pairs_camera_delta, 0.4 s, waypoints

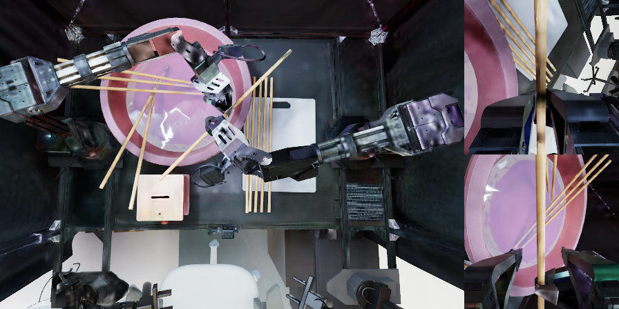R -49 -74 617, -55 -46 70, -45 -53 -71, 50. L -13 -115 623, 49 57 66, 52 43 -74, 5. Camera 862, 2 -9 -100

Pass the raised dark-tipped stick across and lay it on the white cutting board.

R: position x=+0 y=+0 z=+0 rotation rx=-0.1 ry=+0.0 rz=+0.1 grip=-50 | L: rotation rx=+0.0 ry=+0.0 rz=+0.0 grip=-5
